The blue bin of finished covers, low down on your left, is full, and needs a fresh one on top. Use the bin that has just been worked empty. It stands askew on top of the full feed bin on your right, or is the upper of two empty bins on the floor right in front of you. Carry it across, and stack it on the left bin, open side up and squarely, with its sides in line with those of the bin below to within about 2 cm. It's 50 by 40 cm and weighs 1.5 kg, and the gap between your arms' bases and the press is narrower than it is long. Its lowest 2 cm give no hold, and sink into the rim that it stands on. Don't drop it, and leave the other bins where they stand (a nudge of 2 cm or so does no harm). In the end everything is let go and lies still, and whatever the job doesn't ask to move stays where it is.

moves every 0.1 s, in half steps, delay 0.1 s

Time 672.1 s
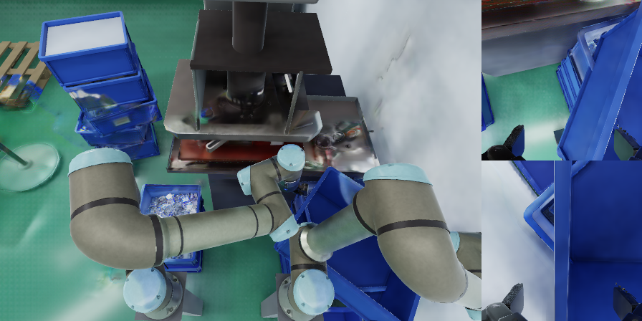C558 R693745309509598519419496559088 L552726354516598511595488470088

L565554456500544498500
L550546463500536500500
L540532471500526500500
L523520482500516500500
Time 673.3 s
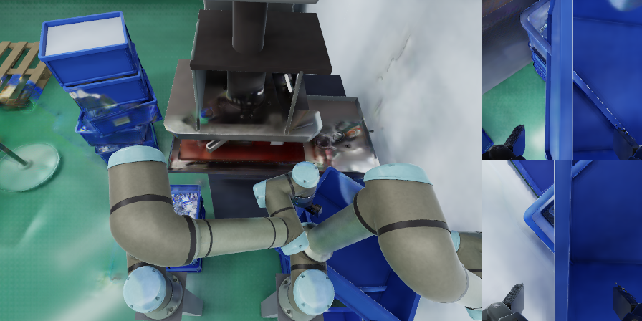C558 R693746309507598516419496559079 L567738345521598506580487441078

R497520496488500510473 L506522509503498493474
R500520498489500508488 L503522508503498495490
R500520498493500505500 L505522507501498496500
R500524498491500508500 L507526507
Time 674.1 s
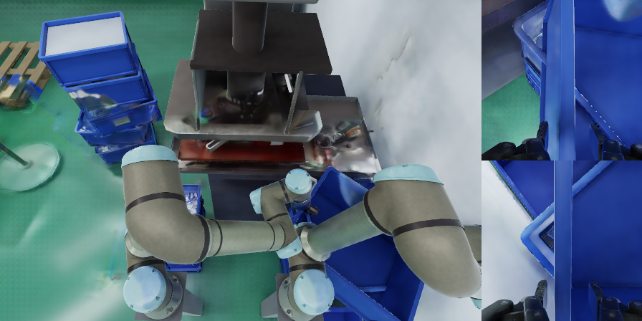C558 R692754308497600504420495560044 L570746347528596509579482442044

R500514502 L503518504
R498514502 L503516504
R500512500 L502514502
R498510500 L500512502
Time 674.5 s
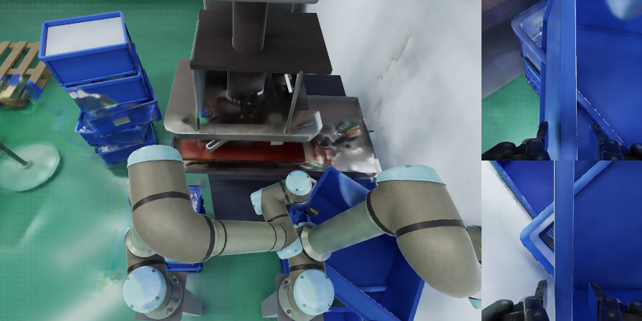C558 R692757308497600504420495560044 L570749348528596509579482442044

R500508500 L500510502
R500508500 L500510502
R500508502 L502510502
R500508502 L502510502
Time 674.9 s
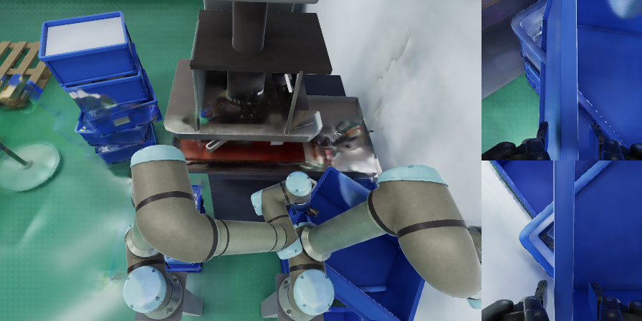C558 R692759308497600504420495560044 L571751348528596509579483442044

R500508502 L502508502
R500506500 L502506502
R498506500 L500506502
R498504500 L502506502
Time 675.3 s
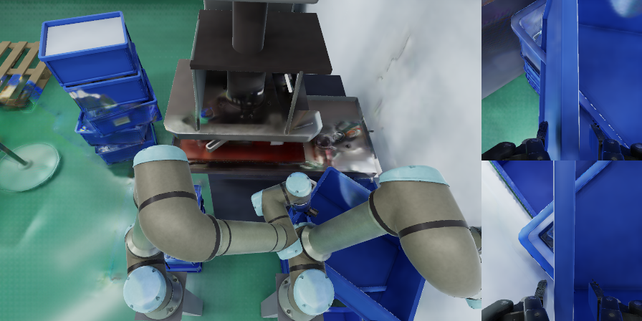C558 R692760308497600504420495560044 L571752348528596509579483442044

R500506500 L502506502
R500504500 L500508502
R500506500 L502506502
R500506500 L502506502
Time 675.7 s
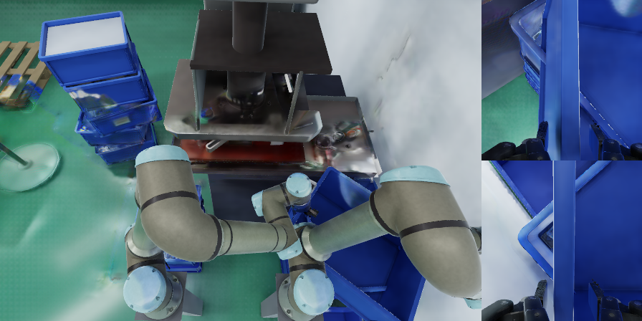C558 R692761308497600504420495560044 L571753348528596509579483442044

R500506500 L500506502
R500506500 L502506502
R500504500 L502506502
R500504500 L502506502
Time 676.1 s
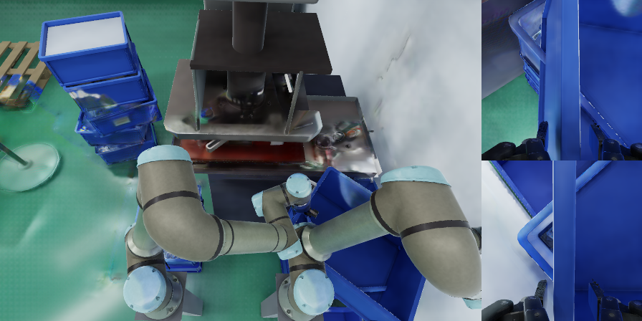C558 R692762308497600504420495560044 L572754348528596509579483442044

R498502500500500500460 L500502502500500500460
R498502500500500500460 L500502502500500500460
R500500500500498498460 L500500502500500500460
R502500502500498498472 L500500502500498500474
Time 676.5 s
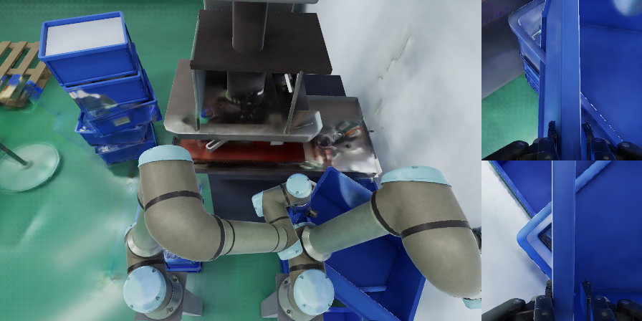C558 R692762308497600504420495560021 L572754348527596509579483442024

R500500500500500500487 L500500502500498500478
R500498500500500500487 L500500502500500500478
R500500500500500500487 L500500500500500500478
hold
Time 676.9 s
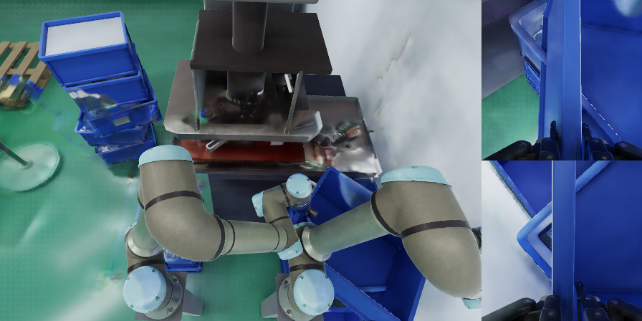C558 R692762308497600504420495559014 L572754348527596509579483442022

hold
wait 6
R500488498 L500494498
R500476498500500498490 L500488498500500498490
R499464496 L499482496499500496490
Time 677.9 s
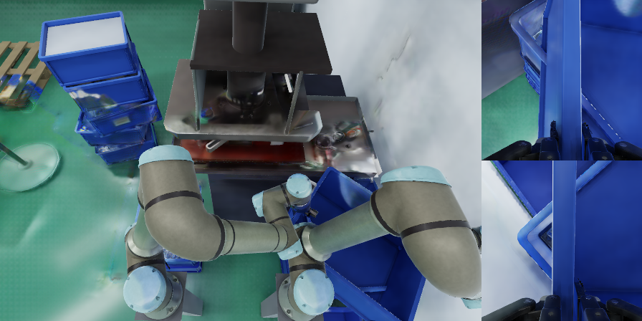C558 R692761308497600504420495559014 L572754348527596509580483442022

R501470496499500496490 L502482498
R501472496 L502480498
R501470496499500496490 L502480498499500496490
R501464496 L502476498
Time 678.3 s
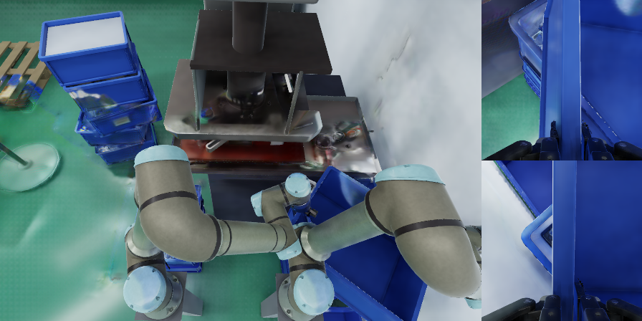C558 R692756308499600504419497559014 L571752347529595509579481442022

R501470496499500496490 L502482498499500494490
R500480498 L502486500
R500486500 L500492500
R502488500500500498490 L500492500
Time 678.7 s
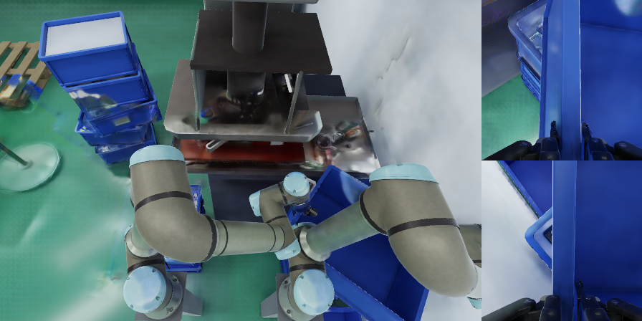C558 R692752307501600504419498559014 L571750347530595508579480442022

R500488500 L500492500501500496490
R500488502499500496490 L500494500
R500490502 L500494500
R502490502 L500494500
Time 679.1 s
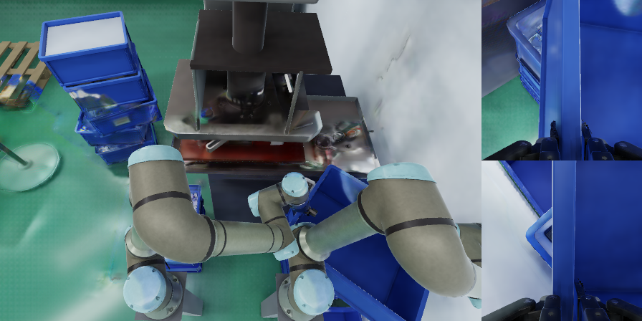C558 R692750307502600504419499559014 L571749347532594509579479442022

R500492500 L500494498
R500490500502500498490 L500494498500498498490
R500492500
R502492502
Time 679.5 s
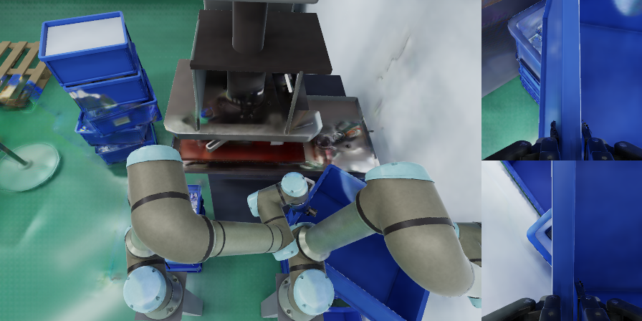C558 R691749308503600504419500559014 L571749347532594509579478443022

R502492500
R500490500500498498490 L500498498500500498490
R500490500
R500492502 L498498498500500498490
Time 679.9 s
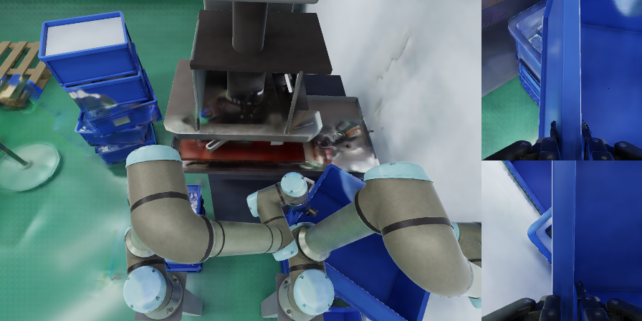C558 R691748308503600504419500559014 L571748346533594509579478443022

R500492502
R500492502
R500494500
hold
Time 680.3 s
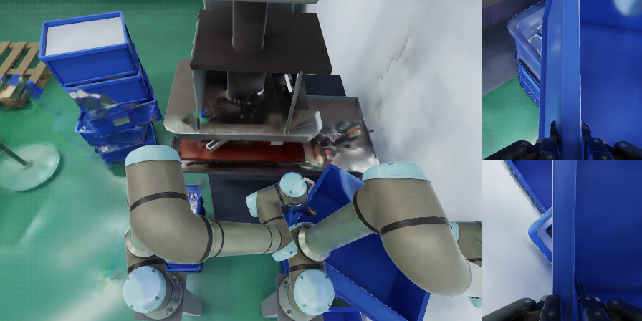C558 R691748308504600504419501558014 L570748346533594509579477443022

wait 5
R499488504501498496490 L495500497501498496490
R495476509501496494490 L493500495503496493490
R496470511503496491490 L491500493503494491490
R496472511501496492490 L491500493503496491490
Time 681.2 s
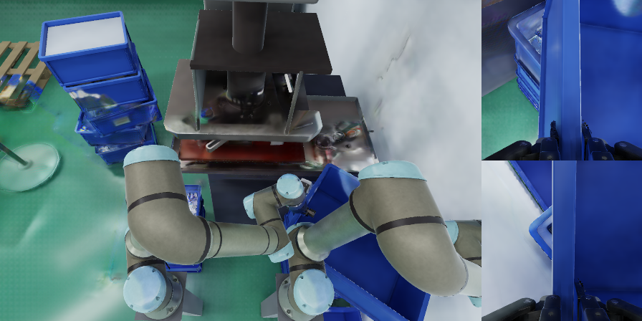C558 R691744309506600505418503557014 L569748346536593510579475444022

R494474511503496491490 L491502493501496492490
R496470511501496492490 L493500493501496492490
R495470509503496491490 L493500493501496494490
R493472509501496494490 L493500493501496494490
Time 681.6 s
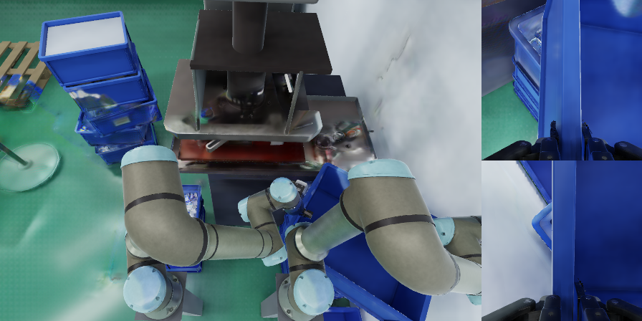C558 R690739311511599506417506555014 L568748345540591511579472446022

R493472509501496492490 L493502495501496494490
R493470509501496492490 L493502495501496492490
R493470507501496492490 L493502495501496492490
R493472507501496492490 L495502495501496492490
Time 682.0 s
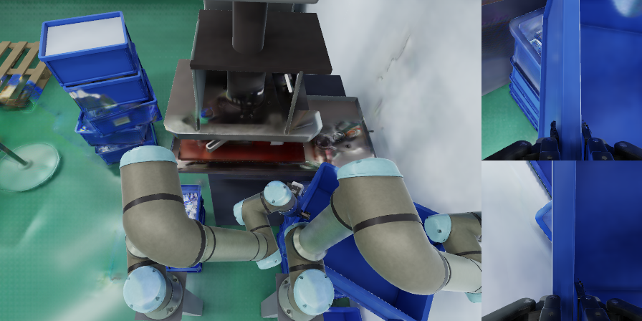C558 R689734313516599507416510553014 L566749344544589513579468448022

R495472509501498492490 L495502495501496494490
R493472509501498492490 L495502497501498494490
R493470507501498492490 L495502497501498494490
R493472507501496492490 L495502497501498492490
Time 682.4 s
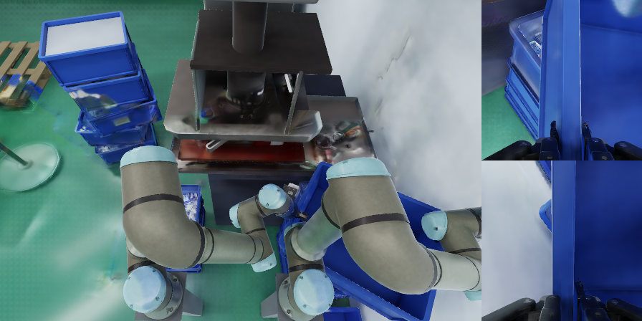C558 R687728314520598507416514552014 L565749343548587514578465449022

R493472507499496494490 L497504494501496492490
R493472507499496494490 L497504494499496492490
R491470508499498492490 L497506494499498494490
R491472508501498492490 L497504496499498494490
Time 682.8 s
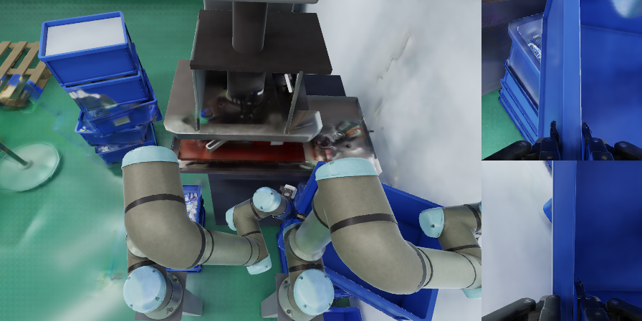C558 R686723316524597507415518550014 L565749342552584515578461450022

R491472508499498492490 L497504496499498494490
R493472505499498492490 L499504496499498492490
R491470506499498492490 L499506496499498492490
R491472506499498494490 L500504498499498492490
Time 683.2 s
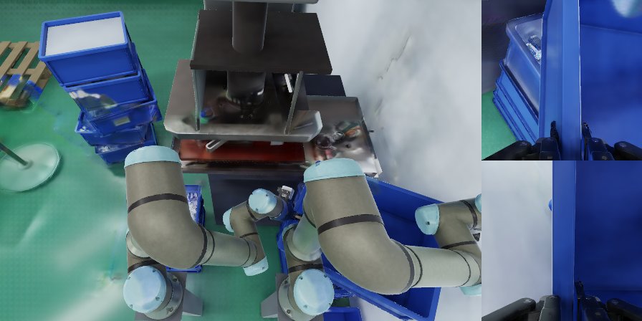C558 R685717317529595507416522549014 L564749341556582515576457451022

R491472506499498494490 L500504498499498492490
R491474506499498494490 L500504498499498492490
R491470506499498492490 L502504498499498492490
R491472506499498492490 L500504498499498494490
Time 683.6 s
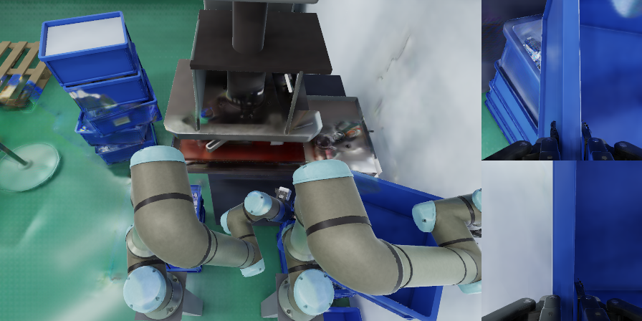C558 R683712318533594507416526548014 L564750341560579515574453453022

R491472506499498492490 L502504498497498494490
R491472506499500492490 L502504498497500492490
R491470506497500492490 L504504497497500492490
R490474504497500492490 L502504498499500492490
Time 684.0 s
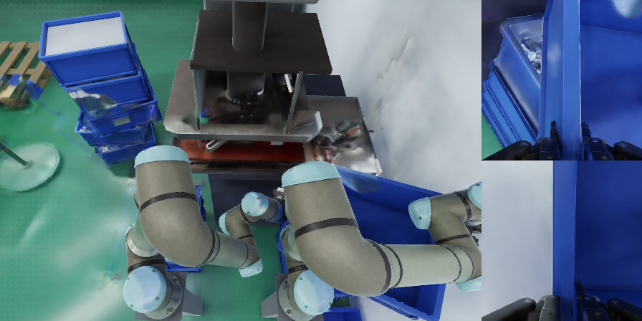C558 R681706319538592506417531547014 L564750341563576515573449454022

R492472503497498492490 L504504497497498492490
R492472503497500492490 L506504497497500492490
R493470505497500492490 L506502497497500492490
R492472503497500492490 L506502497497500492490
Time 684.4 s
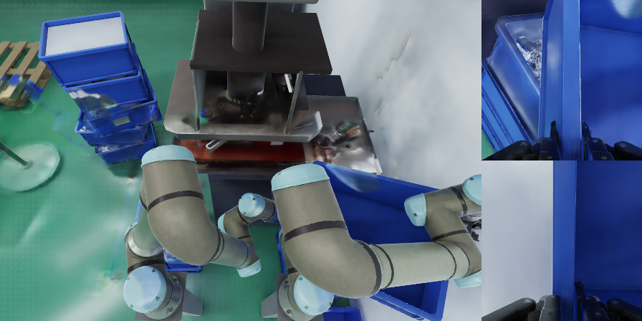C558 R680701319542590504419536546014 L565751340566574513570445455022

R492470503497500492490 L508502497497500492490
R492470503497500492490 L510502496497500492490
R493468505497500492490 L510502498497500492490
R493470505497500492490 L510500498497500492490
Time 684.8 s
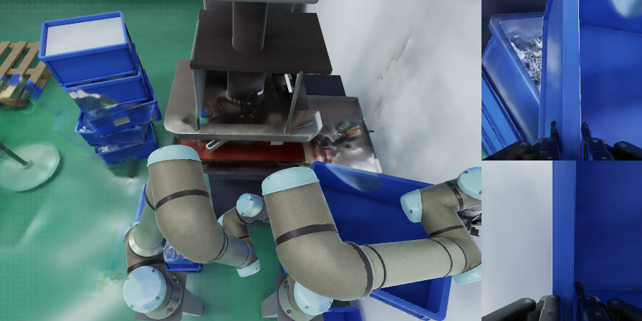C558 R678695320547588502421541545014 L566751340570571512568441456022

R493470507497500492490 L510500498497500492490
R493470507497500492490 L510500496497500492490
R495470509497498492490 L511500496495500493490
R495472509497498494490 L509498494495500493490
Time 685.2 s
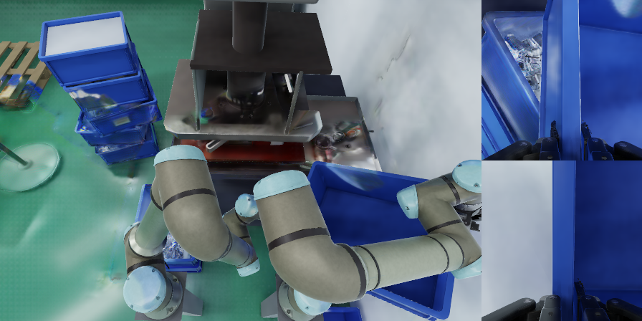C558 R677690321551586500423546544014 L567751339573568511565437458022

R495478515495496495490 L505500495495496495490
R492482522493496497490 L501500494495494495490
R491486528493494497490 L499504492493494497490
R492490526495496497490 L499502492495496497490
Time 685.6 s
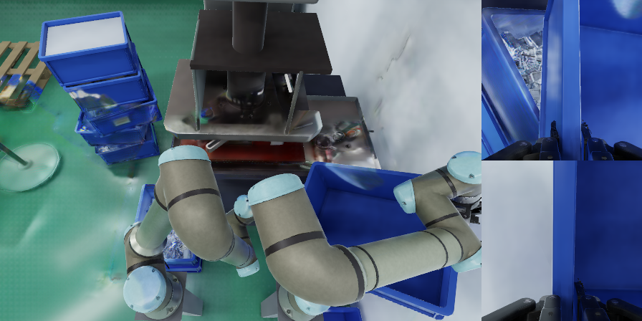C558 R676685324554584499423549541014 L568751339575566510564433461022

R492498526496494499490 L493504493496496499490
R491504528496494501490 L491504493496494499490
R489508530496492501490 L487506494496492499490
R491508528496494501490 L489504494496492501490
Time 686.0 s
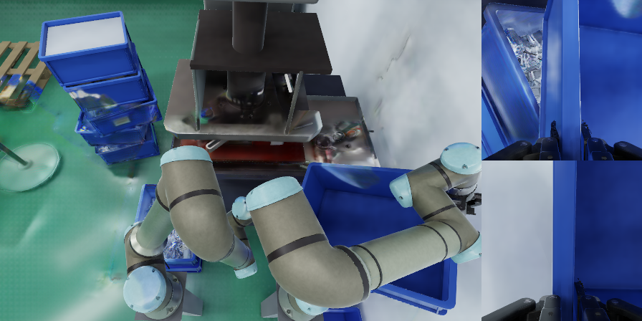C558 R674684329554584498422551537014 L566752338575565511564432465022

R491510528496494501490 L487504494498494500490
R491512528496494503490 L487504494496494501490
R489512530496492503490 L485504495496494501490
R491512528498494502490 L487504494496494501490
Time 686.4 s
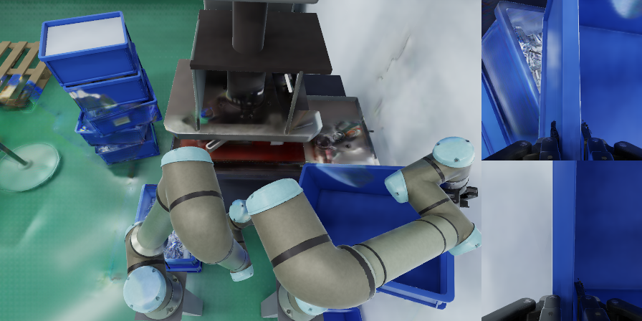C558 R672686334554584499421551532014 L563752337574566512566431470022

R488512526498494500490 L485504495498494502490
R488514526498494500490 L485504495498494502490
R489516528496492503490 L485504495498492502490
R488516526496494503490 L485504497496492503490
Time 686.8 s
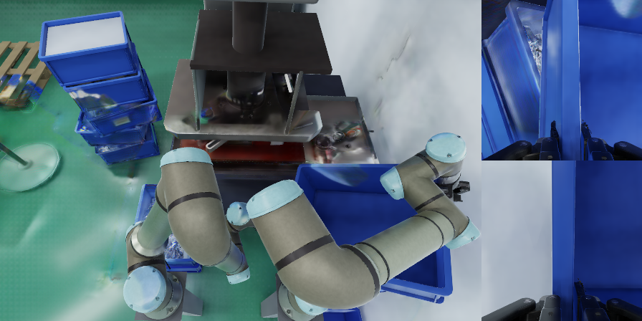C558 R669688339554584500419551528014 L560753336573567514568431474022

R488516524496494503490 L485504497498494502490
R488516524498494502490 L483504497498494502490
R488520526497492505490 L483504495498494502490
R488518526498494502490 L485502495496494503490
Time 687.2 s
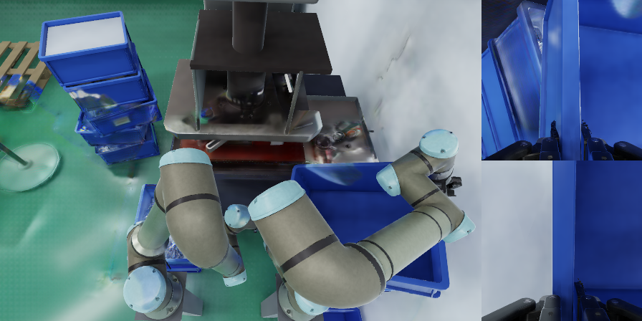C558 R667690344552585501417550524014 L557754335571568517570432477022

R488518524496494503490 L483504495498494502490
R488518522498494502490 L483504495498494502490
R486520523497494505490 L481504495498494502490
R488518522499494504490 L483502497499494504490
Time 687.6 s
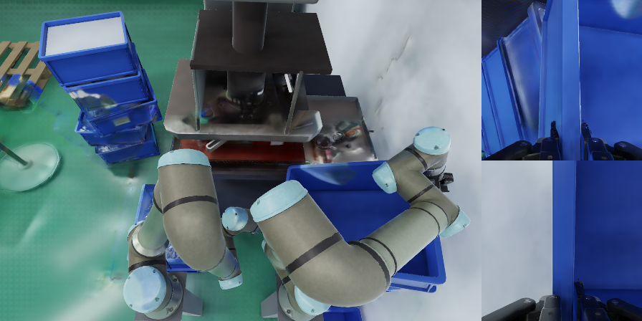C558 R665693349550586501415549520014 L554754334570569518572433481022

R486520523499494504490 L483504497499494504490
R488520522499494504490 L483504495499494504490
R486524523499494504490 L481506495499494504490
R488524522499494504490 L481504495499494504490
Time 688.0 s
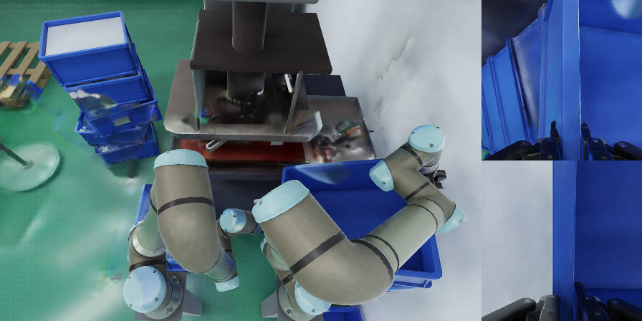C558 R662696353548588502413547516014 L551755334567571520574434484022

R487522520499494504490 L481504497499494504490
R485522521499494504490 L481502497499494504490
R485524519499494504490 L479504498499494506490
R485524519499494504490 L479504498499494506490
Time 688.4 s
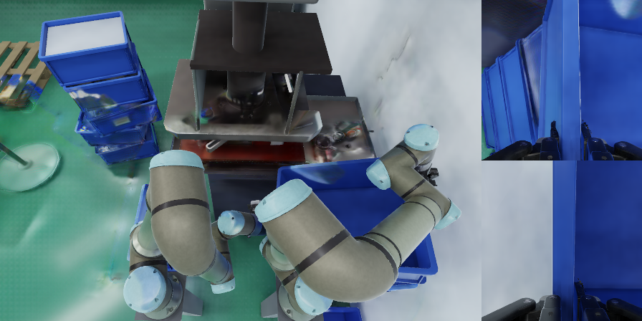C558 R659700356546589504412545513014 L547755333565573522576436488022

R487526519499494506490 L481504495499496506490
R487526519501496506490 L481502495501496506490
R485528517501496506490 L479502496501496506490
R485524517501496504490 L479502498501494506490
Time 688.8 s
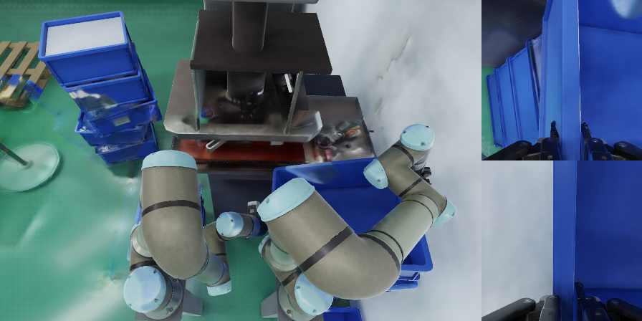C558 R656704360542590505410542510014 L544756333561575524579439490022

R487526517499494504490 L479502498499494504490
R487528517499494506490 L481502497499494506490
R486530515499494506490 L479502498499496506490
R486526515501496506490 L481502497501496506490
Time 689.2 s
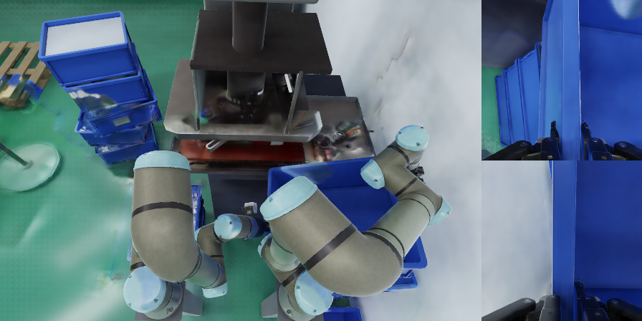C558 R654708363539592506408539507014 L540756332558577526581442493022

R486528513499496506490 L479504498501496506490
R486528515499496506490 L481502497501496506490
R486530513499496506490 L479502498499496508490
R486528513501496506490 L479502498499496508490
